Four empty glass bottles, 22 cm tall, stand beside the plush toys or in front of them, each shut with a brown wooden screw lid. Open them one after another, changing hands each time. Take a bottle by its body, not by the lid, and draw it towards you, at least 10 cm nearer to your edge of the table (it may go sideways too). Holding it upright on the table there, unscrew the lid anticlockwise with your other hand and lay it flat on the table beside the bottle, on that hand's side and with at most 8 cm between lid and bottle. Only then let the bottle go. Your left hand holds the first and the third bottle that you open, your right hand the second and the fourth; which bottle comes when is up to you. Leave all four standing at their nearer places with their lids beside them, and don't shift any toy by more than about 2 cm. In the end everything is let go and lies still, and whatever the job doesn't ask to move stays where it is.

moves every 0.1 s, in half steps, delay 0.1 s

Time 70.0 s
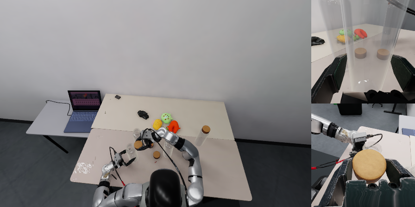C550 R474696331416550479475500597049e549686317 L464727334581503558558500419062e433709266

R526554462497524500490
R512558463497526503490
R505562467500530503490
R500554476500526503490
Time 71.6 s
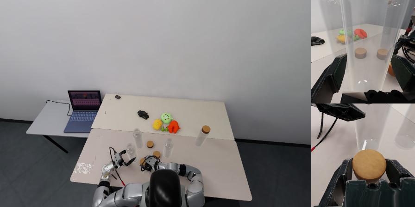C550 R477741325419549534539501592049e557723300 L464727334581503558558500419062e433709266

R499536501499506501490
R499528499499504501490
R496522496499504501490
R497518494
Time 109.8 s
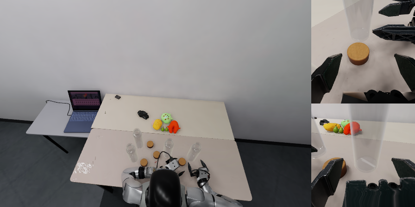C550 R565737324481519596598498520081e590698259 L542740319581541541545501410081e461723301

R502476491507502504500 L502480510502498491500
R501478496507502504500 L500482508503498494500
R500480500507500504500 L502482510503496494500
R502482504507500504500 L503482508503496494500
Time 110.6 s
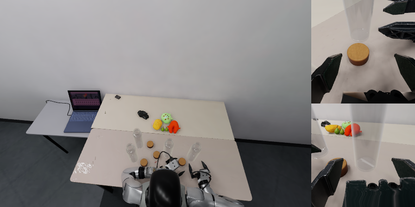C550 R565736322481518596598498520081e590696259 L542740319582541541545501411081e461723301

R502488504506502503500 L503482508503498494500
R502488504506502503500 L503482508503498494500
R502488504504500504500 L502482510503498494500
R502488504504500504500 L503480508502498491500
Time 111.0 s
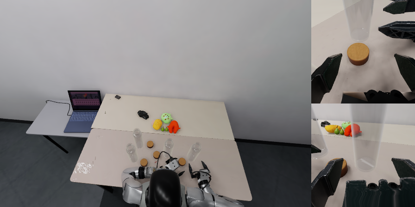C550 R565736322481518597598498520081e590696259 L542740319582541541545501411081e461723301

R502488504504502504500 L503480508502498491500
R503488506504504504500 L502482510504496493500
R503488506504502504500 L500484508503496494500
R503490506506502503500 L500484508503498494500
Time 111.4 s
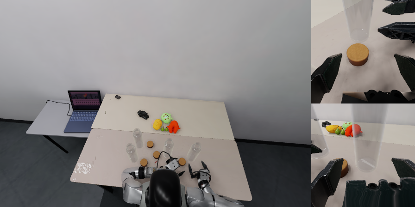C550 R565736322480518596598498521081e590696259 L542740319582540541545500410081e461723301

R504490504506502503500 L502482510503498494500
R504490504506502503500 L502482510503498494500
R503488506504502504500 L502482510503498494500
R503488506506502505500 L502482510503498494500
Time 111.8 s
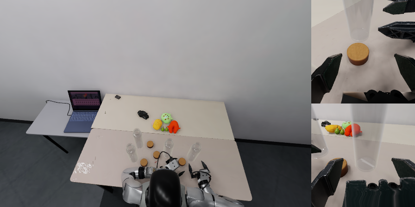C550 R565736322481518596598498520081e590696259 L542740319582540541545500411081e461723301

R503488506506502505500 L502482510503498494500
R503488506506502505500 L502482510503496494500
R504488504504504504500 L502482510503496494500
R506488505504504504500 L502482510503498494500
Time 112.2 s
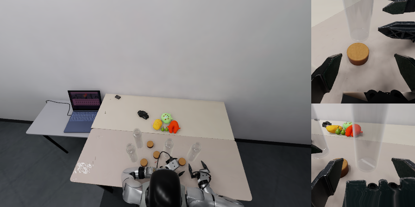C550 R565736322480518596598498521081e590696259 L542740319582541541545501411081e461723301

R504488504504504504500 L503480508504498493500
R503488506506502503500 L503480508504498493500
R503488506506502503500 L502480510504498493500
R503490506504502504500 L503482508503498494500
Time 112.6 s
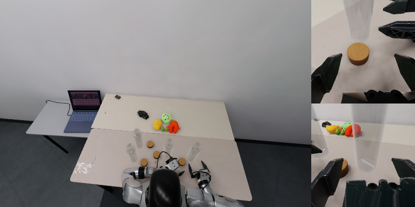C550 R565736322480518596598498521081e590696259 L542740319582541541545501411081e461723301

R503490506504502504500 L503482508503498494500
R504490504504502504500 L503482508503498494500
R504490504506504503500 L503482508503498494500
R506490505506504503500 L503482508503498494500
R504490504504502504500 L502484507503498494500
R503488506 L502484507503498494500
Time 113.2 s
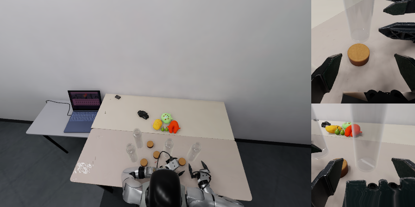C550 R565736322481518597598498520081e590696259 L542740320582540541545501411081e461723302

done
